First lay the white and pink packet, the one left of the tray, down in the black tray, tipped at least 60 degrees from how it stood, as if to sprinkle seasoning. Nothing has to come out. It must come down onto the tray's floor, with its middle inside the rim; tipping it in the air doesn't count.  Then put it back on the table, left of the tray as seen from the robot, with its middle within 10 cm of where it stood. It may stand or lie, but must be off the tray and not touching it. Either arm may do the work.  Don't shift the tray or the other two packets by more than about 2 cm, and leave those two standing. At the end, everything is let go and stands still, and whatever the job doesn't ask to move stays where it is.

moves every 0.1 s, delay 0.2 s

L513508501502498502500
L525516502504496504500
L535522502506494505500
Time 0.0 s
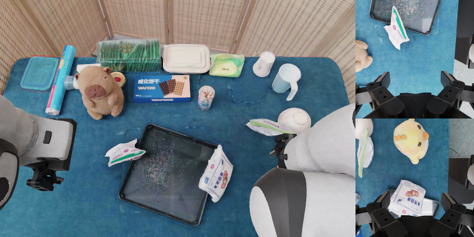C569 R558645269502600500495500400085e551559151 L433643276501600500498501400085e428558158

L542528501507493506500
L543531501507492506500
L541531501507492505500
L540533502508491505500
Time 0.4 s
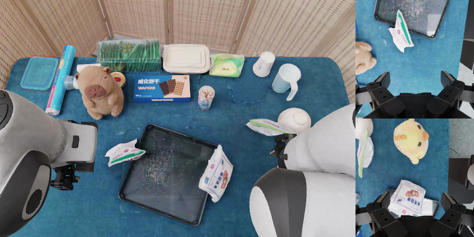C569 R558645269502600500495500400085e551559151 L443649277494600507502508400085e429558158

L540534503508490505500
L538534503508490505500
L538536504509489507500
L536537505510488508500
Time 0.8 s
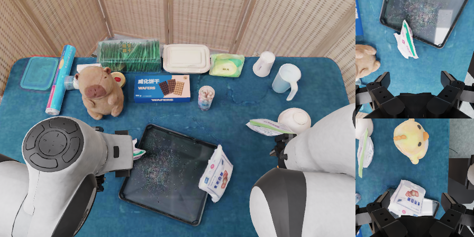C569 R558645269502600500495500400085e551559151 L455657278487598516509517402085e433557160

L529534507509489509500
L524536509510488510500
L520535511511488510500
L516529511509489508500
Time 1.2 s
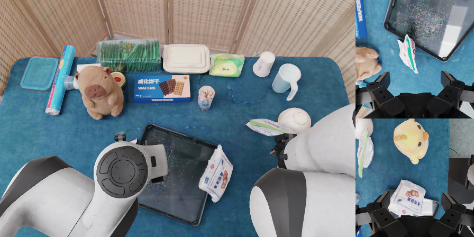C569 R558645269502600500495500400085e551559151 L465665278477594524516528405085e439556165

L513527512509490507500
L510523513509490506500
L508521513509490506500
L507518510506492504500
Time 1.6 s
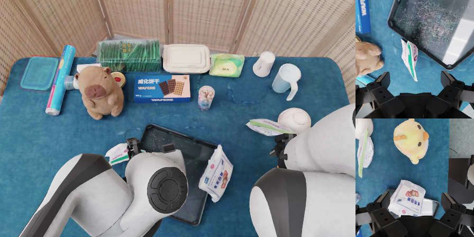C569 R558645269502600500495500400085e551559151 L469673280466589531522540411085e447555171

L505516509505493504500
L502514508505494503500
L500513508505494503500
L499512507505494503500
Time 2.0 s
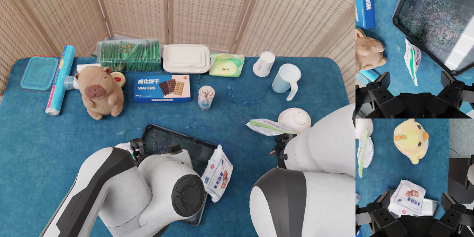C569 R558645269502600500495500400085e551559151 L470677282459584534526547416085e452555177

L499512507505494504500
L499511506505494504500
L499508505503495503500
L499505503501497502500
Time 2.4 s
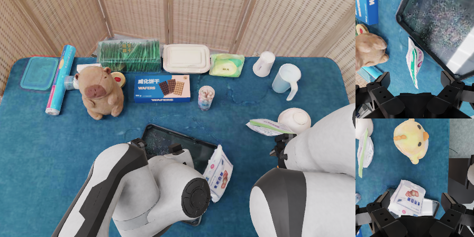C569 R558645269502600500495500400085e551559151 L470680284454581537528553420085e455556180

L499502503
L498501502
L498501501
L498502501
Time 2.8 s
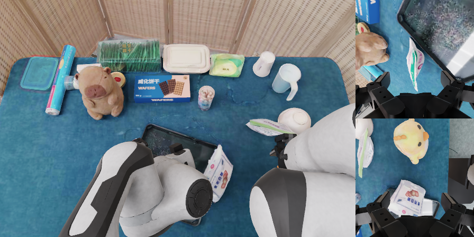C569 R558645269502600500495500400085e551559151 L470681284453580537528554420085e456556182

L499502500
hold
hold
hold
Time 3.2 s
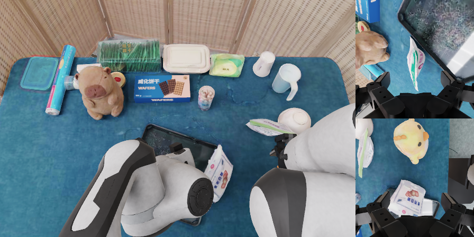C569 R558645269502600500495500400085e551559151 L470682284452580537529554421085e456556184

hold
hold
hold
hold
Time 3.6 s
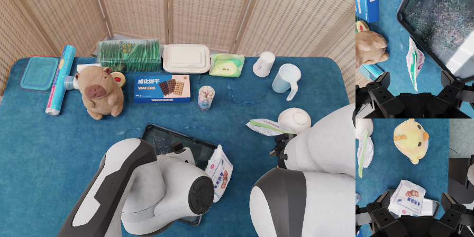C569 R558645269502600500495500400085e551559151 L470682284452580536529554421085e456556186

L491511505
L483523509
L481529511
L481536513499500496500
L481540514499500495500
L484537513499500495500
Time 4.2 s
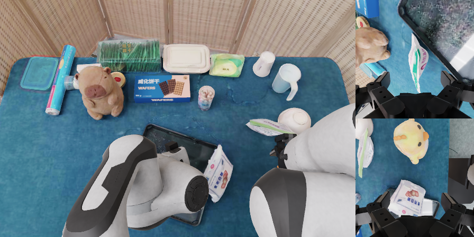C569 R558645269502600500495500400085e551559151 L464687288449577537527556422085e458556191

L487530510500500496493
L490523510501501498493
L494515508502502500460
L496509506502502501460
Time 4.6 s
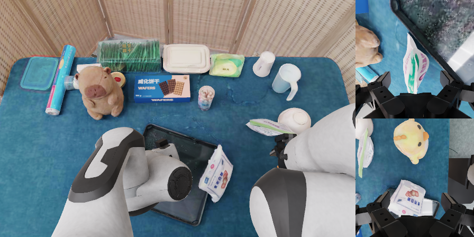C569 R558645269502600500495500400085e551559151 L459697290452581534531552421078e462558200

L498506504502502501460
L499504504502502501460
L499503503502502500460
L498503503502501500460
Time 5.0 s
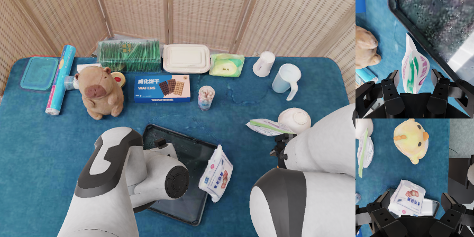C569 R558645269502600500495500400085e551559151 L459698291451580535530553421045e464559201

L497504502501501500464
L497504501501501500465
L498503499500500500465
L498503498500500499465
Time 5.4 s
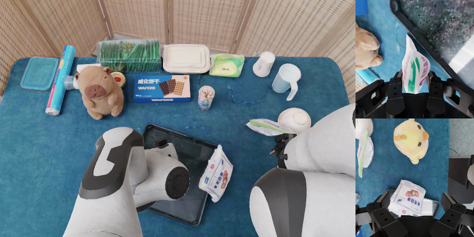C569 R558645269502600500495500400085e551559151 L459698292452579537529554421035e466560201

L498503497
L498503497
L498503497
L498503497
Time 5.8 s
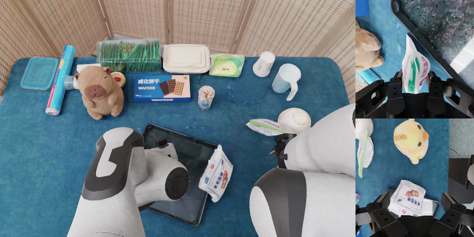C569 R558645269502600500495500400085e551559151 L459698293451579538528555421035e467561200

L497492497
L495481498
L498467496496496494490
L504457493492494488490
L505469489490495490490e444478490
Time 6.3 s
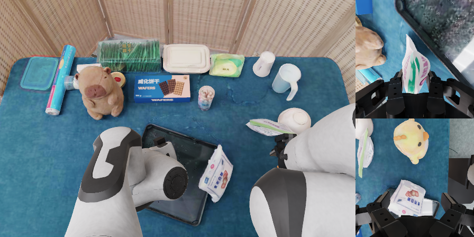C569 R558645269502600500495500400085e551559151 L458694294452578539530557424035e464559198

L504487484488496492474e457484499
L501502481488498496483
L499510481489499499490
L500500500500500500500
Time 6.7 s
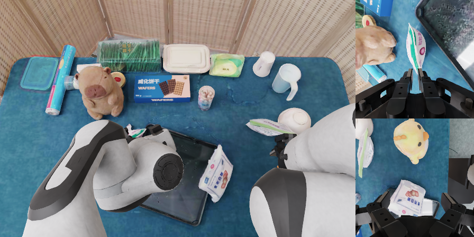C569 R558645269502600500495500400085e551559151 L460684296458583537538553424001e456555193

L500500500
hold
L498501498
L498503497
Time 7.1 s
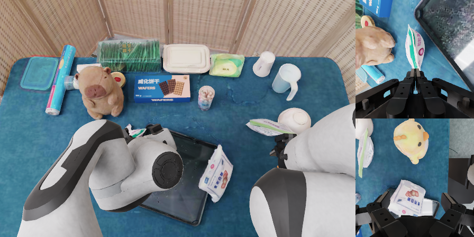C569 R558645269502600500495500400085e551559151 L460683296459583537539553425002e455555193

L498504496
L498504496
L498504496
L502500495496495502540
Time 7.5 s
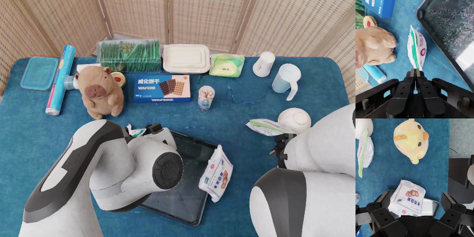C569 R558645269502600500495500400085e551559151 L460683297458583538539554425002e455555192

L506496494495490503540
L512495496495486504540
L518496500494484504540
L520499503494485503540
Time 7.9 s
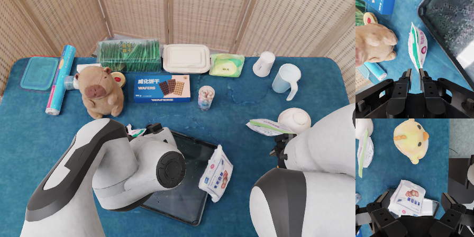C569 R558645269502600500495500400085e551559151 L460682296453581535540555427023e455555195

L519501507494486501540
L516501511495488500540
L512500510495489500534
L509501507496492502524
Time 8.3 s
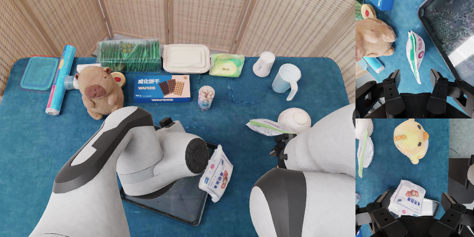C569 R558645269502600500495500400085e551559151 L466683298447581527548555432061e456556202

L505500503496495504515
L504500503496496505506
L504500503496497504500
L505500505496496504500
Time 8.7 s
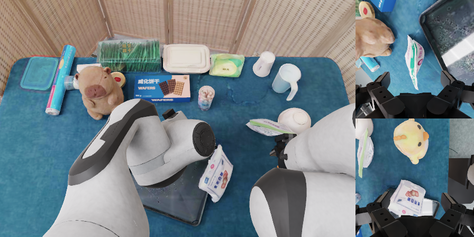C569 R558645269502600500495500400085e551559151 L468684300446581523553554435085e461558204

L505501506496496504500
L504500505496497503500
L503499503496498503500
L501498501496499502500
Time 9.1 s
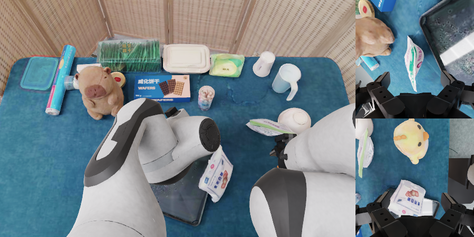C569 R558645269502600500495500400085e551559151 L470685301444580521554555436085e466560204

L501497499495499502500
L501497499495499501500
L502497499495499501500
L502497500497500501500
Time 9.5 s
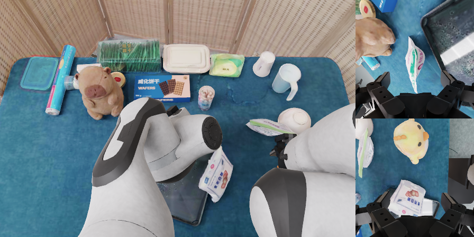C569 R558645269502600500495500400085e551559151 L470685302443580520554555436085e468561204

L501498500
hold
hold
hold
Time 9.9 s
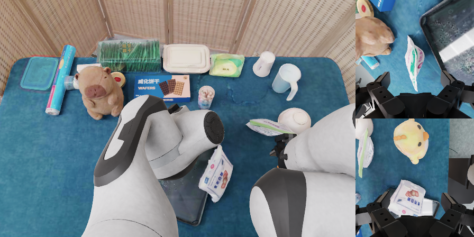C569 R558645269502600500495500400085e551559151 L470684302442580518554553435085e469562204

hold
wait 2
L492512501500499501500
L485523504
L480529505501499502500
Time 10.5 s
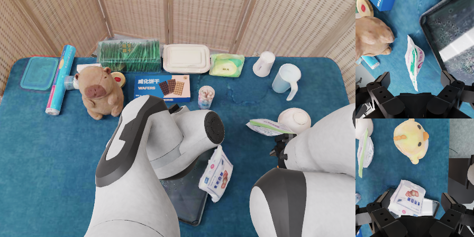C569 R558645269502600500495500400085e551559151 L470684302442579517554553435085e470563204

L478532508
L481530508
L485526508
L488522507502502498500
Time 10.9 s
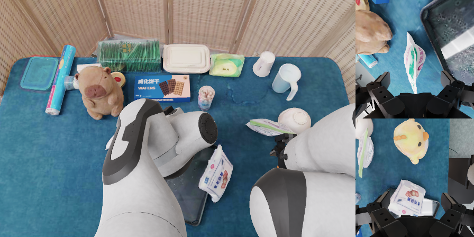C569 R558645269502600500495500400085e551559151 L464691302439578515553555436085e474566206

L491518507502502497500
L494515505502502497500
L495513504501502497493
L496513504501502497493
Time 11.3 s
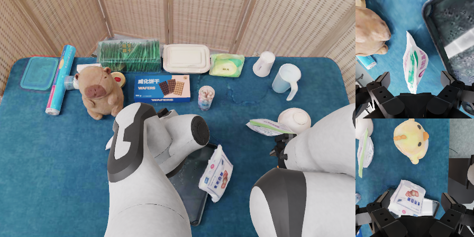C569 R558645269502600500495500400085e551559151 L460696303438577516553556436085e478569208

L496513504501501497495
L495513504501501497500
L497511504501501497500
L499509504501502497460
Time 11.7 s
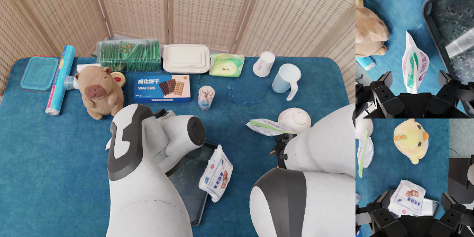C569 R558645269502600500495500400085e551559151 L459698304438577516553555436078e479570209

L500507503501502497460
L501505503502502497460
L502505502502502497460e502502499
L501505502502502497460
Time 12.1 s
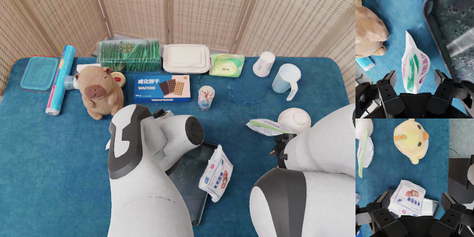C569 R558645269502600500495500400085e551559151 L458699304438577516553555436054e480571209

L500504501501501498460
L499504500501501498464
L499503500501501499465
L499503500501501499465
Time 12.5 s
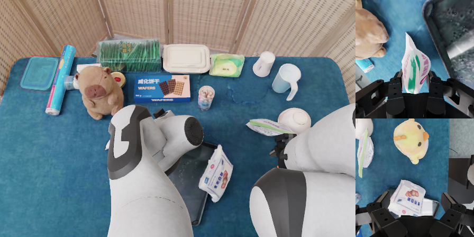C569 R558645269502600500495500400085e551559151 L459699305440578517553555436035e480571209

L499503500501501499465
L499503500
L499503500
L499503500
L499503500
L499503500
L499503500
L499503500
L499503500
L499503500
L499503500
L499503500
L499503500
L499498500
L499492500
L499483500
L500474500
L504463496498498492490
L507455490495495486490
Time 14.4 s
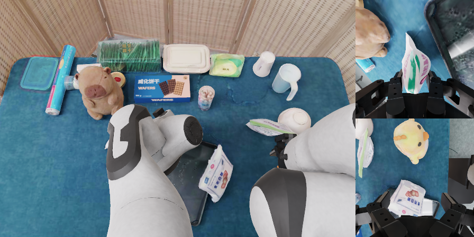C569 R558645269502600500495500400085e551559151 L458697306440578518553556436035e478569208

L509459484491492479490
L511466479489491475490e416457504
L512477476487490472490e414463508
L514485474487490471490
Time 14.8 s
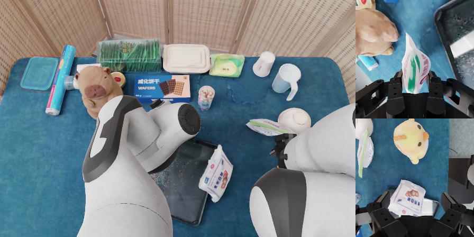C569 R558645269502600500495500400085e551559151 L460686306449585514563548438035e468562207

L515492472486490471490
L516495472486490471490
L517497472486490471490
L516498474487491471490
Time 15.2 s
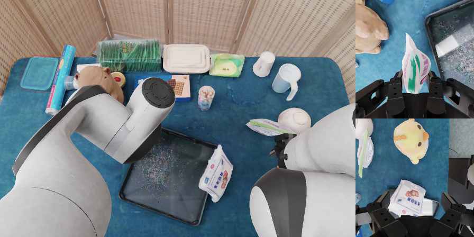C569 R558645269502600500495500400085e551559151 L463682303472596502578524443035e450555209

L516499475487491471490
L515499476487491471490
L516501477487491471490e430504513
L516503477488491471490e429507515
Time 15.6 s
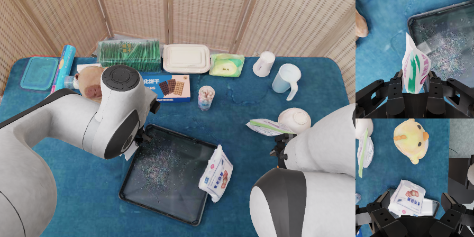C569 R558645269502600500495500400085e551559151 L467682299498600491587498450035e434553212

L519505477488491471490
L522507476488491470490
L524510477489491470490
L525512478489491469490
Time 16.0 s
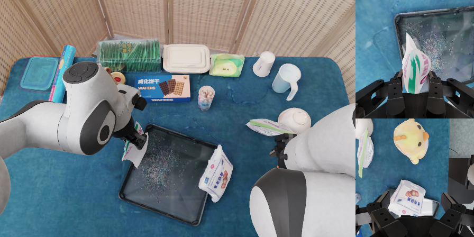C569 R558645269502600500495500400085e551559151 L469682295523596483588472461035e420555215

L525515478489491469490
L526517478489492469490
L527522479489491469490
L529526479489491468490
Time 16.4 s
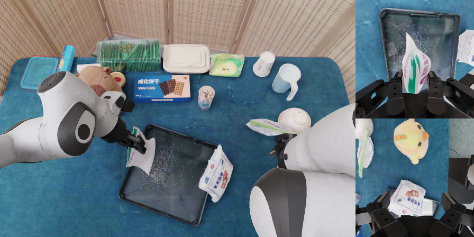C569 R558645269502600500495500400085e551559151 L471685292547586480581449472035e403560219

L528528481490493473490
L526527483492496478490
L524524486494498484490
L523520488495499488490
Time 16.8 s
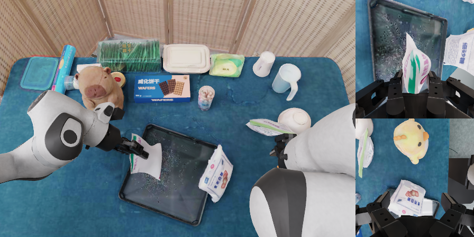C569 R558645269502600500495500400085e551559151 L473693289567571479570430483035e388570225

L520517490496500491490
L518515490497500492490
L516513491497501493490
L515514491497501494490e490521515
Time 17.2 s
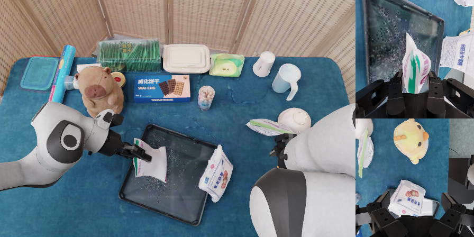C569 R558645269502600500495500400085e551559151 L475697288573566479564425486035e381577229

L515516491497501494490
L515517490497501495490
L514516490498501496490
L513515489498502497490
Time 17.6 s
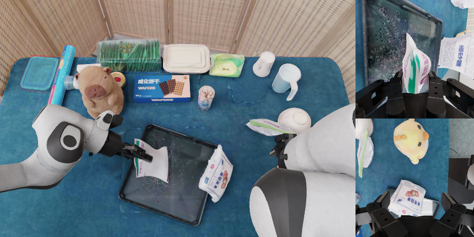C569 R558645269502600500495500400085e551559151 L476698288575562480561422488035e379580230

L512514489498502498490
L512514489498502498490
L512513489498502499490
L512513489498502499490
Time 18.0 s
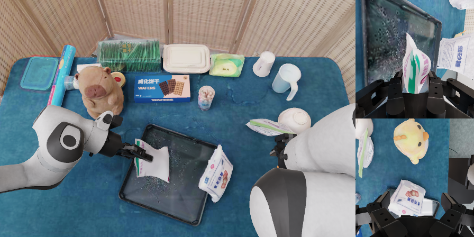C569 R558645269502600500495500400085e551559151 L476698288576561480560421488035e380579230

L512513489
L512513489
L509495490500504504490
L507476492502506509490
L502469493504509516490
L496467492504510522490
L489476487503512526490
L484485484502512529490
L480492485502512530490e572454472
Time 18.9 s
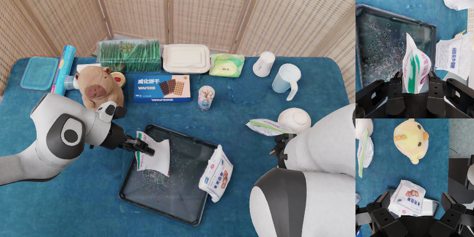C569 R558645269502600500495500400085e551559151 L478687292567572482568431477035e388570225

L478495488503511530490
L477497490503511530490
L476498493504510531490
L476499495504510530490
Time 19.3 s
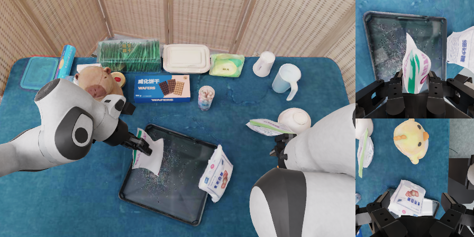C569 R558645269502600500495500400085e551559151 L474683291546587482580451465035e405559217

L476499497504509530490
L477499499504509529490
L477498501504508528490
L478498502505508528490
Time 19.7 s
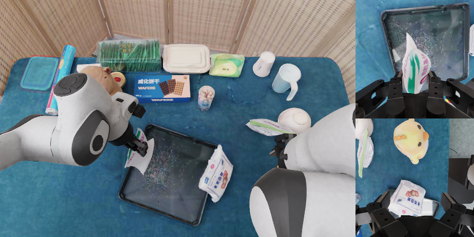C569 R558645269502600500495500400085e551559151 L469683291519597486585476453035e418554212

L478497504506508527490
L478498505507508527490
L478498506507507527490
L478499507508507527490
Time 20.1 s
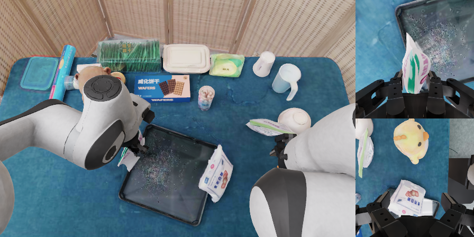C569 R558645269502600500495500400085e551559151 L465683292495600492583500444035e425553211

L478500509508507528490
L477502510509508528490
L476504511510508528490
L476509512510508528490
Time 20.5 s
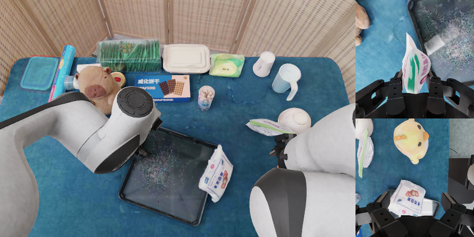C569 R558645269502600500495500400085e551559151 L460684293472596501575522437035e432553211

L476513513510508528490
L480519511509506522490
L485521510507504516490
L491520510506502511490e551515501
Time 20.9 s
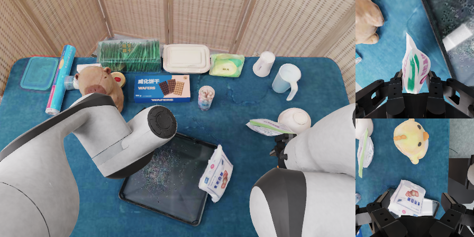C569 R558645269502600500495500400085e551559151 L453689295451587510562542434035e444555211

L493517509506501507490e541514501
L496514508505500505490
L498511506504500503490
L499509505504500502490
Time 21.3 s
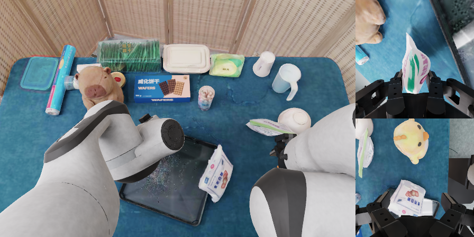C569 R558645269502600500495500400085e551559151 L451695296444582514556549433035e456558212

L500509505504500501490
L500509504503500501490
L500509502503499501490
L500506502
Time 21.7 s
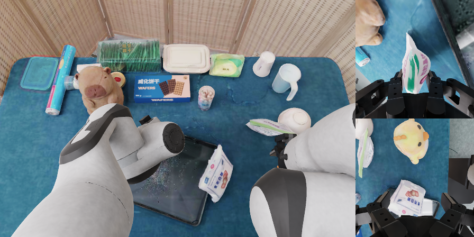C569 R558645269502600500495500400085e551559151 L450697298443580515554551433035e461560213

L501504502
L502502502
L502502502
L502502502
